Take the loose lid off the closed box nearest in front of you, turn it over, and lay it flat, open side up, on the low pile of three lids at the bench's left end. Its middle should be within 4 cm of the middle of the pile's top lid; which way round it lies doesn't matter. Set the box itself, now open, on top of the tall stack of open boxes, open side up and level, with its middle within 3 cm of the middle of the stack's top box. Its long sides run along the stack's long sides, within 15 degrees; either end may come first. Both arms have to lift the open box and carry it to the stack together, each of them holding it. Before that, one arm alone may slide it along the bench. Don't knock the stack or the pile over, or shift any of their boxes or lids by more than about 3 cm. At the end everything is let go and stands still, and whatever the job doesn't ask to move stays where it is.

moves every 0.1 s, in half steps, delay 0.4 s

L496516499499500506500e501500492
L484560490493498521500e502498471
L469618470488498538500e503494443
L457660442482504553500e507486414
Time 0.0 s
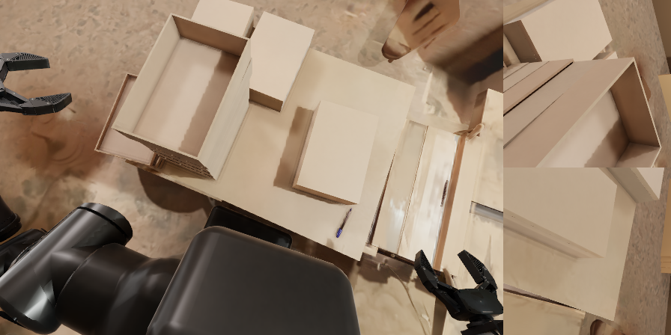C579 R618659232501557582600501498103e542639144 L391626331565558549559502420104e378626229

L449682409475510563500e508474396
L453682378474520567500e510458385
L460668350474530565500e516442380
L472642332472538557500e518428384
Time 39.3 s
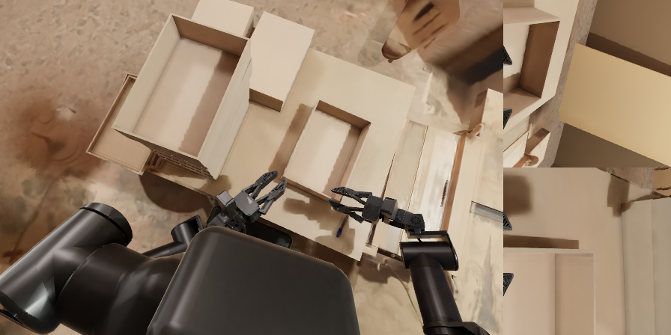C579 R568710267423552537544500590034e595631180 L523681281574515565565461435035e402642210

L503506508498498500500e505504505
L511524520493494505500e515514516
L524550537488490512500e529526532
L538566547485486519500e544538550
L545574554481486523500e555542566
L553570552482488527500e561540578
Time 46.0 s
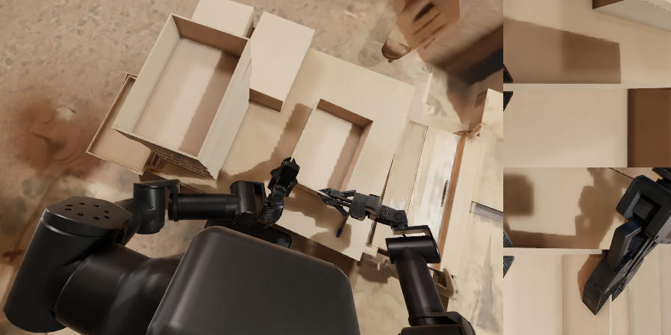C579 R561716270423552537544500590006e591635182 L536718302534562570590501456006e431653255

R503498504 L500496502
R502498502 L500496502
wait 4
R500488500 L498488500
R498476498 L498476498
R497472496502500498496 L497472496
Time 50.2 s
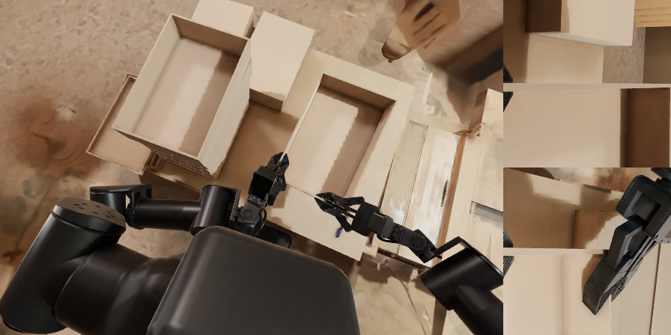C579 R546673263431558544544484589006e612587167 L522675296544548576588491454006e408648252

R489476506502502500496 L487476508e489496492
R488478504 L489478506500502500495
R488476504500502498496 L489478508
R489474506 L487476510
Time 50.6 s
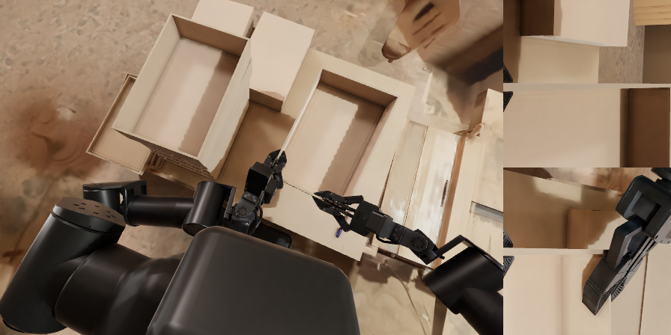C579 R544667264432558545545483588006e613582169 L520670298545548576588492453006e405646253

R489474508500502500496 L488474512e490496498
R489476508 L488476512500502500495e489496496
R487476506500502500496 L487478510
R487476506 L487476510500502500495
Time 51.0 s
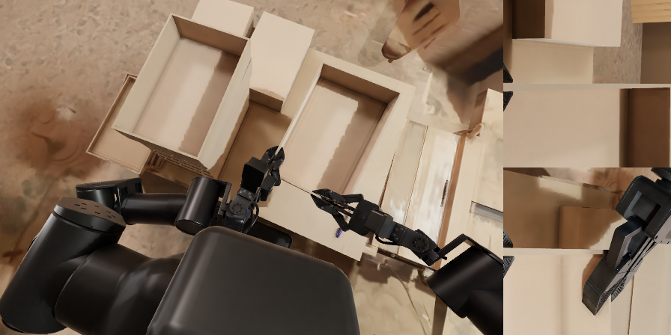C579 R541662265433558546546483587006e613577170 L518665299546547575587491452006e403645253

R487476506502502498496 L488476512
R489474508 L488474512
R489474508500502500495 L488474512500502502495
R489476510 L488474514
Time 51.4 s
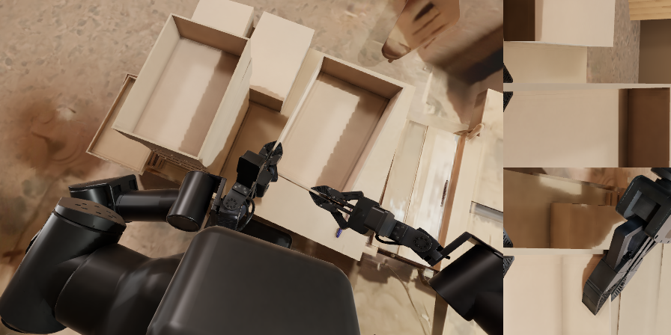C579 R539657266434558547547483587006e613574171 L516660300548548574586491450006e401644254

R490476512502504500495 L488474516e494496499
R489476510 L488474516502502500495e493498497
R489476510 L488476514
R489476510500502500495 L486476514
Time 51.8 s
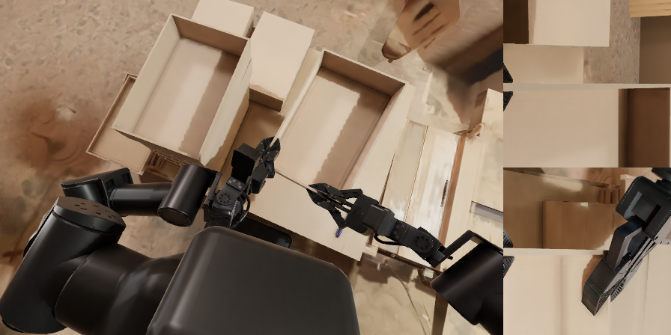C579 R536652268434558548548483586006e613571171 L514654302549548573586491449006e400642257

R489474510 L488476514500500502495
R489474510 L488474516
R488474512502502500495 L488474516502502502495
R488476512500504500495 L486474516
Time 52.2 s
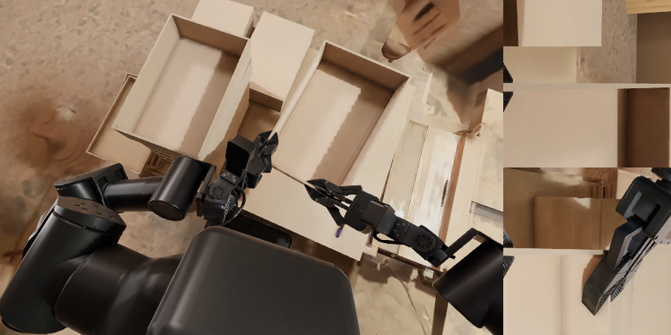C579 R534647270435558550550483585006e613569171 L512649304550548572585491448006e398641258

R488474512 L486474516
R490474512 L489474518500502502495
R488474512502502500495 L489474518
R488474512 L487472518e496490511
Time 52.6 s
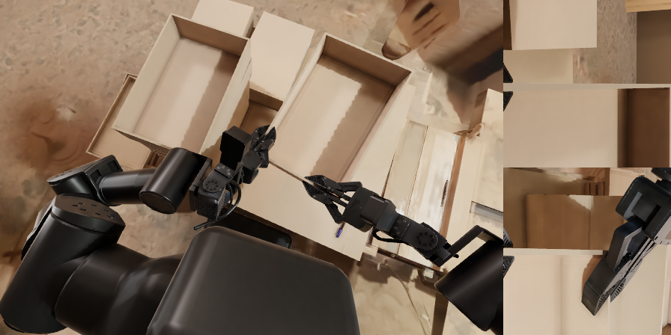C579 R531642271436558550551484584006e613570171 L510644307551548572584492446006e397639262

R488474512500504500495 L486472516502500500495e496490511
R490476512e499560494 L488474516
R488474512e495592505 L487474518502502502495
R488472514502502500495e495588517 L487472518
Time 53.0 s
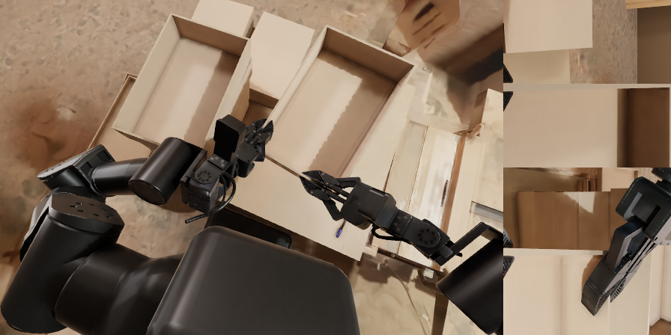C579 R529637274437558551552483584006e613576171 L508639309552549571583492445006e396636266

R488470516 L485470521
R488472514 L487472518
R488472514502502502495 L485472519500500502495
R486472514 L485472521
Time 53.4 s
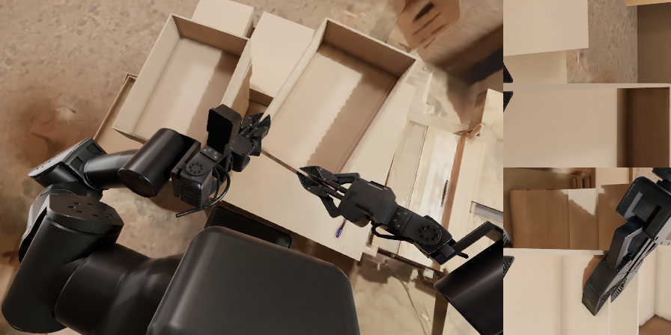C579 R526632275438558552554484583006e613590172 L506635311553549569582492443006e395633269

R488472516 L485472521
R488474514 L487476520
R488474514500502500495 L485476521500500500495
R486474514 L485476521e478462518
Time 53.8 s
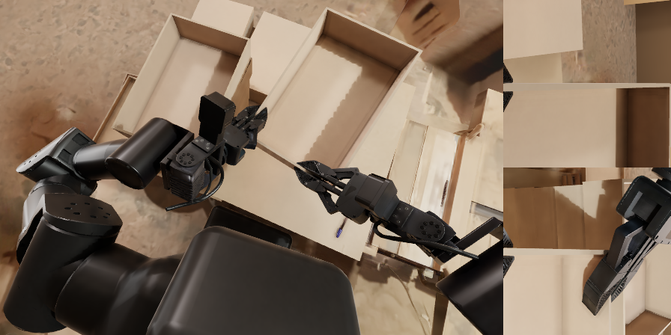C579 R524627277437558553555485582006e613599179 L504629313554549569581492442007e393628273

R486474516 L483476521
R486474516 L483476521500498502495
R486474516500500502495 L483476521
R486474516 L483476521
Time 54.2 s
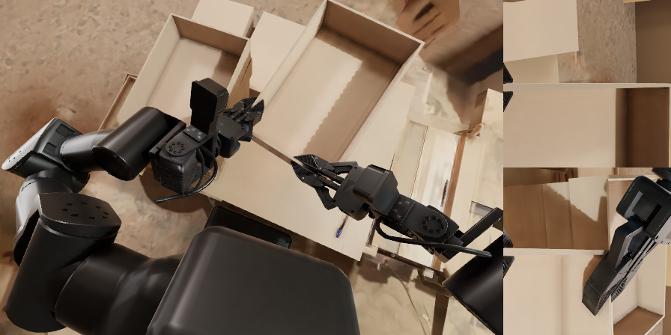C579 R521622280438558553556486582006e612603188 L502625316554550568581492441007e390623276

R486474514e499486547 L483476521500498502495e480456511
R486474514500500500495e501480542 L483478519e480452511
R484478517498498500495 L479482521498496502495
R483480519 L475486522496496503495
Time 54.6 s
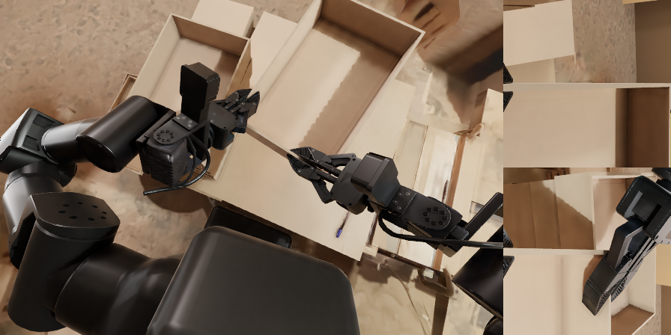C579 R518618282438558553556486581006e612604197 L499620318554550568581492441007e387617278

R483480519498496500496 L475486522496494503495
R483482519496494501496 L473488520496494503495
R483482519496496501495e498474537 L473488520496494503495e477458494
R483482519496496501495e499468531 L473490520496494503495e477456494
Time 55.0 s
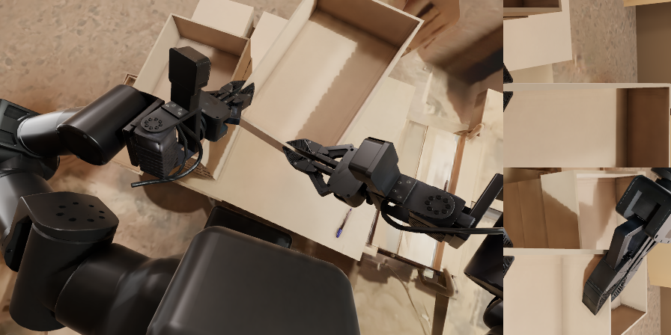C579 R515613286437558551556488582006e611602207 L496616321553552567581492443006e382608279

R485484519496496501496 L473490520496494503495
R486486514 L478492516496494503495
R483492511498496500496 L474498512496494503495
R479496509498494500496 L469500509496494503495
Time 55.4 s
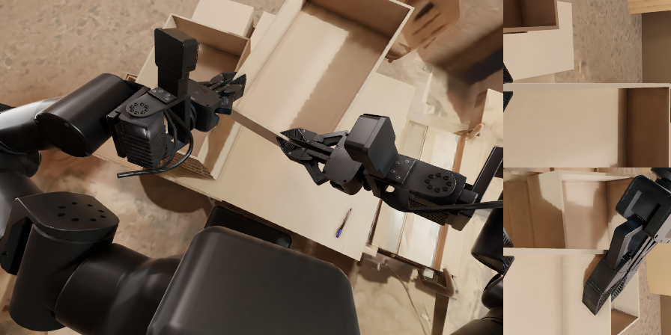C579 R512609289435559548554491584006e609599214 L492613324550554568583491445006e379603278

R477500508498494500496e497484517 L467506507496494503495
R477502506498494500496e498480514 L466508505496494503495
R479502505498494500496 L466508505494492501495e493516479
R477500508498494500496 L467508507494492501495e493514479
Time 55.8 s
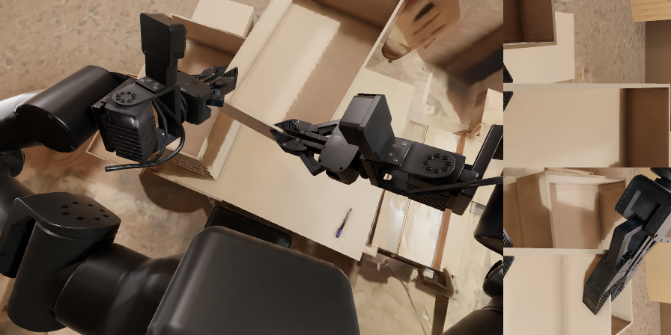C579 R508607292432559545551493586006e608596220 L486611326547555569585492448006e376600276

R477500508498494500496 L465508508496492503495
R477500506498494500496 L466506505496494503495
R476500504 L466506503496494501495
R474500502498496500496e493488517 L466506503496494501495
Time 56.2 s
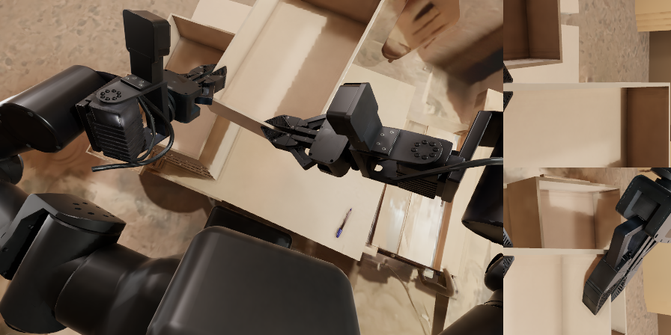C579 R503607293430559541547495588006e606595224 L480611326544557569587492451007e375603272

R474502502e494488515 L466506503496494501495e490508475
R474500502500496500496 L466504503496494503495e488502474
R474502500500496500496 L464506502496494503495
R474504500500496502495 L466506501498494502495
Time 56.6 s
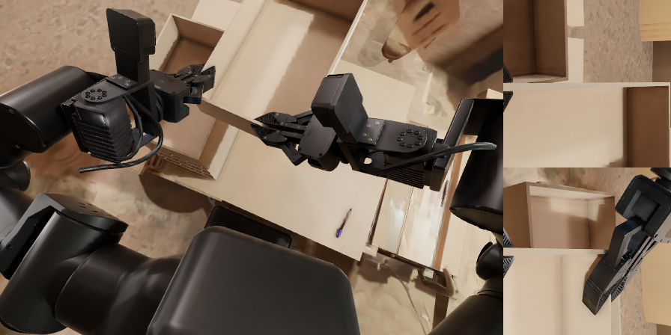C579 R499607293429559538545496589006e604594228 L475611326542558570588492454007e374606268

R474502502498496502495 L466506501498494500495
R474502502 L466504501496494501495e489502469
R474500500500496500495 L466504501e485494468
R473504498 L464506500498496502495
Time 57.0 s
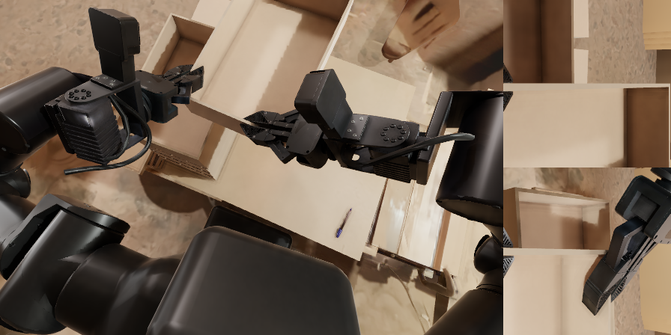C579 R493607294427558536543497590006e602594232 L469611326539559571590493456006e373609264

R473506496500496500496 L463508498498496502495
R473504498 L465506497498494502495
R473502498500496502495 L465504499498494502495e489498469
R474502500 L464504500e487494466
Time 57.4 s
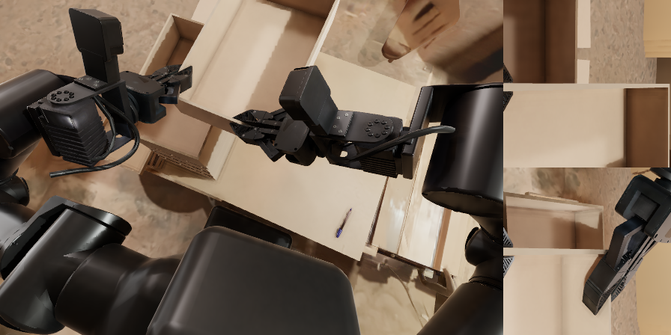C579 R489607294426557535541498591006e600594235 L463611325537559571591494458006e372610259

R471504498498496500495 L463508498496496503495
R473504498498496500495 L463508498496494501495
R473504498 L465506499
R473504496500498502495 L465506499498496500495e493500467
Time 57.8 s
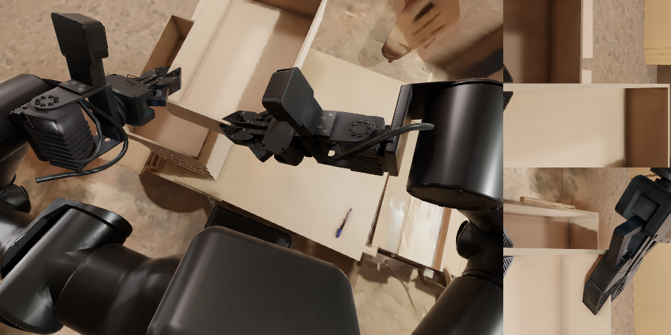C579 R484607294425556533539498592006e597595238 L458611325535559573591495460006e371612254

R473504498500496502495 L463504498498494502495e489492465
R471506496 L461508496496494503495
R471506496500496500496 L463508496
R471504496 L463506498498496500495
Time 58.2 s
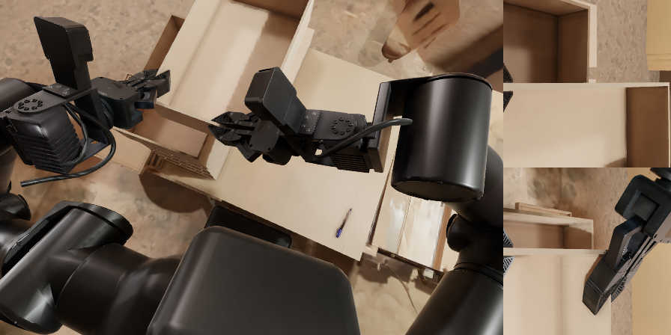C579 R478608293423556531537499593006e594596242 L451611324533560573592495462006e370613248

R473504496500498502495 L463504498498494502495e495498466
R473504498 L465504497498494502495e493492467
R473508498500496502495 L463508498
R471510498 L463512498
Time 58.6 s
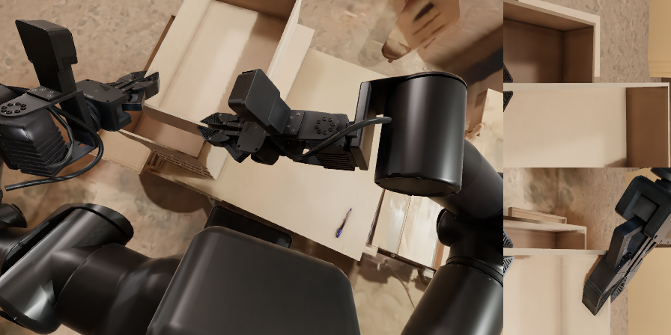C579 R473609293422555530535499594006e591597244 L446612323531560573593497463006e370613244

R473508496 L463510498498494500495
R473508496500496502495e489496510 L463508498498494500495e501504467
R471508498e489496510 L463508498e501502467
R473508496 L463512496498494500495
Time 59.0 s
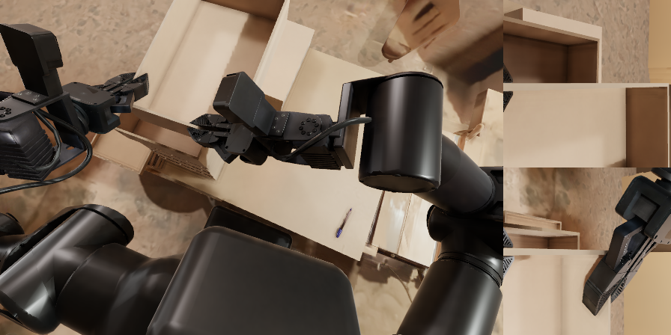C579 R468610293421554529534499594006e588598246 L440612322529561574594498465007e369614239

R473508496500496500495 L463510496498494500495
R473506498 L465508497
R483504497 L475506498
R485508496 L477510497498496500495e501500480
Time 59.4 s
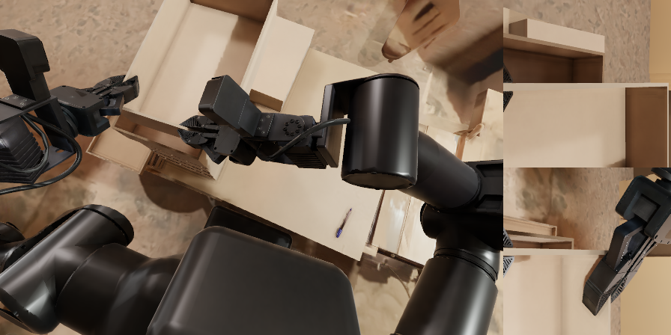C579 R463611292420553527532499595006e585598248 L434614321527561575594499467006e370615234

R484512499500498502495 L476512500e503502477
R483514497e500496502 L473514498
R485512496e500492502 L477514497498496500495
R488510498 L479512497
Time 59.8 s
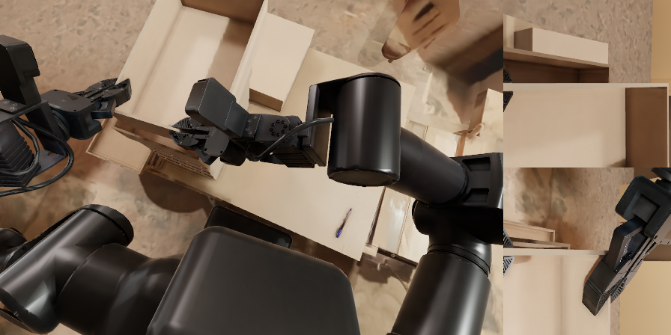C579 R459612292419553526531499595006e583598250 L430615321526561575595499468006e371617230

R488508498 L480510499
R488506500502498500495 L480508501
R490506500 L482508501498496502495e500496484
R492506499 L484508499e499494480
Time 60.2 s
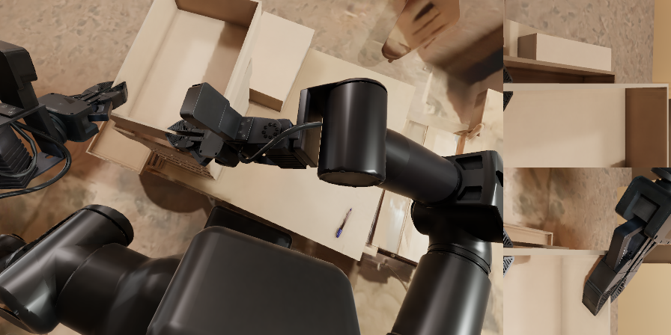C579 R456615292419553525530500595006e582599251 L427617320525561575595500469006e372618228

R491508497e502492502 L481510497
R490508498500498502495e504490501 L484510499
R494508499 L488510500
R496506499 L490510500
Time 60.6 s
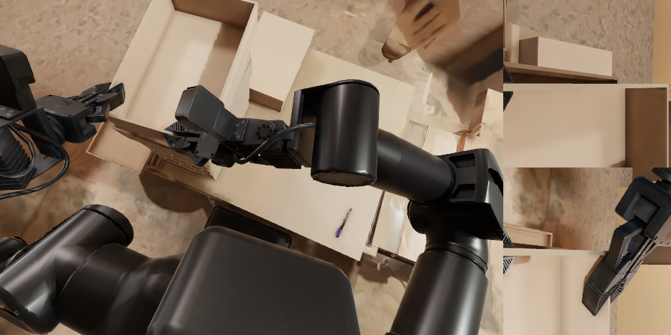C579 R455616292419552525529499596007e581599251 L425618320524561575595500469006e373619227

R498506498 L490510500e503498479
R498508498 L490510500e500494476
R495508497 L488512498
R498508498 L490512498
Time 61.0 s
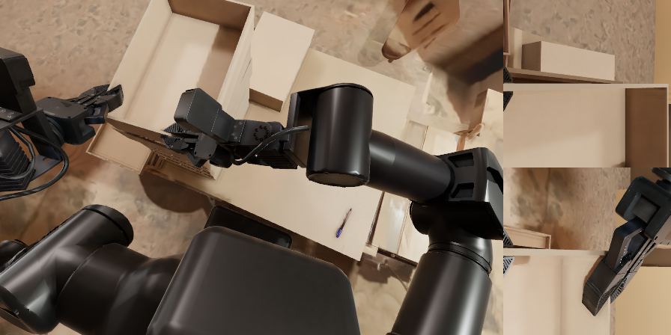C579 R454617292418552525529500596007e582598251 L424619320523561575595501470006e373619225

R498508498e502490502 L490512500
R498510498e504488501 L490512500
R498510498 L490514498e503498477
R497508496 L491512497e500492474
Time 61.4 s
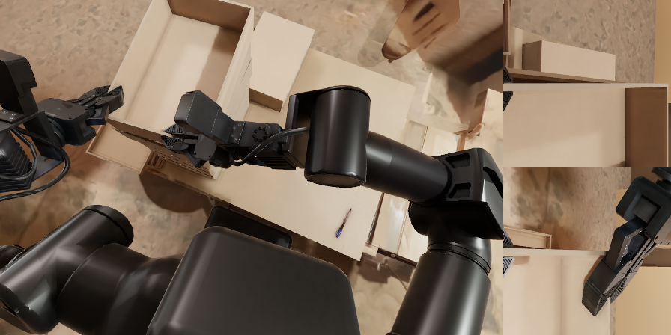C579 R453618292418551525529500596007e582599251 L424620320524561575595501470006e373619223

R497506494 L491510495
R499504496 L491510495
R499504496 L491510497
R499504496 L491510497
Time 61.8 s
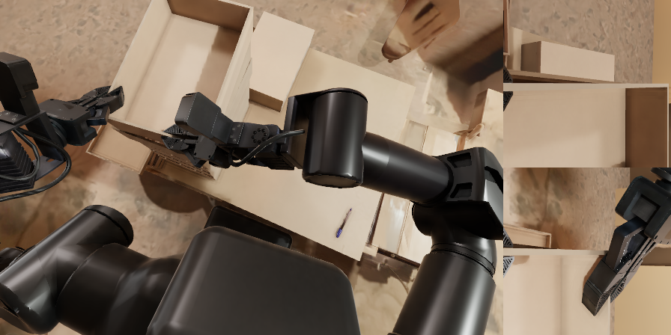C579 R453619292418551525529499596006e582598251 L423621320524561576595500470006e374619221

R499504496 L491508497
R499504496 L491508497
R499504496 L491510497
R499504496 L491510497
R499504496 L491508497
R499504496 L491508497
R499504496 L491510497
R499504496 L491510497
R499504496 L491508497
R499504496500498498531 L491508495498498500531
R499504496500498498531 L491508495498498500531
R499500496498500500525 L493504497498498498526
R499500496498500500509 L498500498498498500510e494484485
R506490497 L499490492e489474481
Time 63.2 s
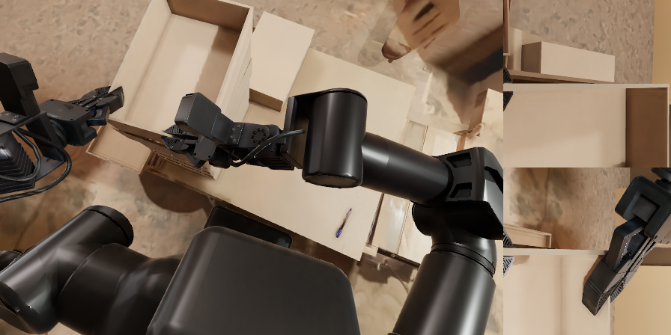C579 R453620292418552525529499596011e582598251 L423621320523561576595501470010e374619220

R512480496 L498482484
R514474496 L494474489
R514474496 L494474489
R514472496e515470496 L494474489
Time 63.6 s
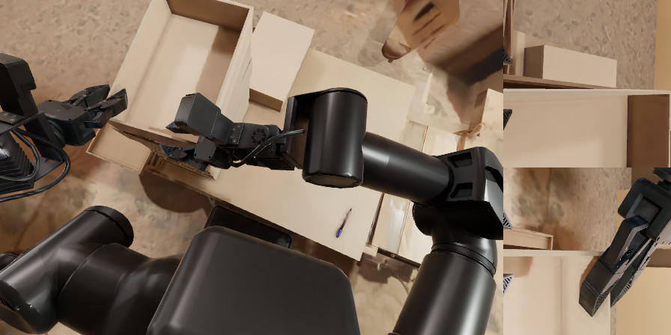C579 R453619291418552524528500596036e583597251 L422621319522562575596500471036e373617219

R510478496e514472496 L495478493
R512480498 L495478493e493470481
R513478494 L496476490e493468479
R514472496 L494476487
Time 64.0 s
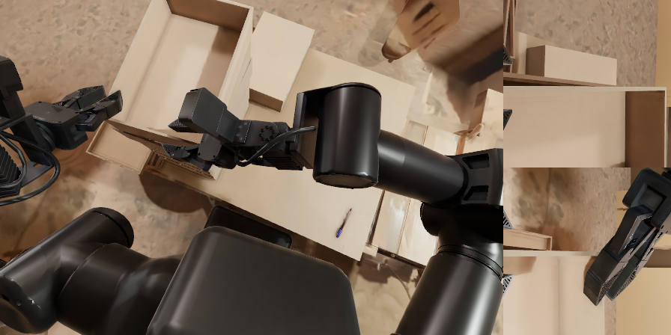C579 R456613291418552524529500596036e585593250 L421615316522562575596501471036e371611216

R513472494 L496474486
R513474494 L494474489
R512476496 L495476491
R506486497 L495486497
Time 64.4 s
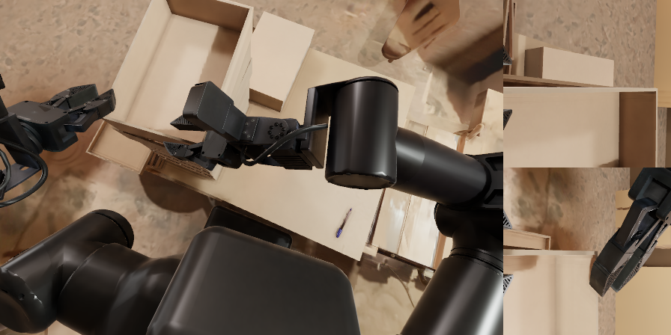C579 R459610290418552525529500596036e587590249 L421611314522562575596501471036e370607214

R502496498 L498496500
hold
hold
hold
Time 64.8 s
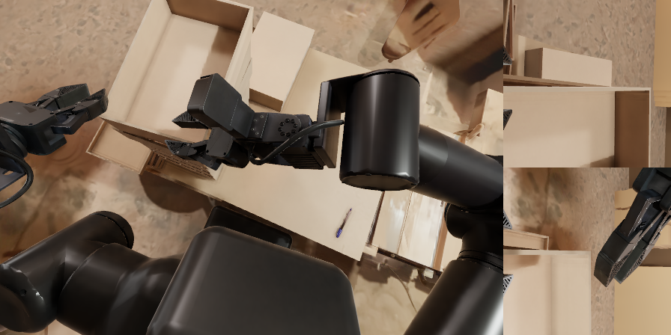C579 R461606290418552525529500596036e589587248 L420607312522562575596501471036e369604213

hold
hold
hold
hold
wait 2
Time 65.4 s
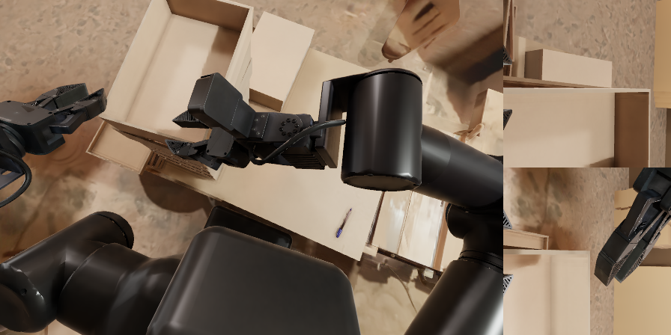C579 R461606289418552525529500596036e589587248 L420607312522562575596501472036e369603213

hold
hold
hold
hold
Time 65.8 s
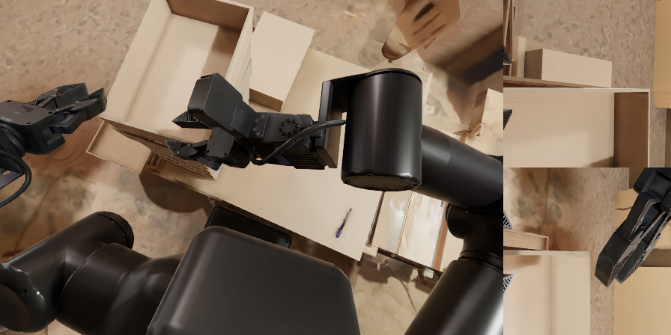C579 R461606289418552525529500596036e589587248 L420607312522562575596501472036e369603213

hold
hold
hold
hold
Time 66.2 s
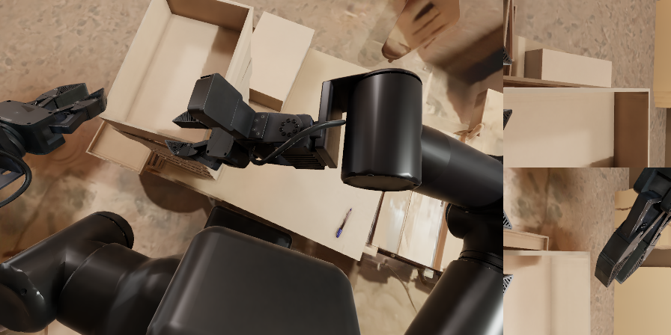C579 R461606289418552525529500596036e589587248 L420607312522562575596501471036e368603213

done
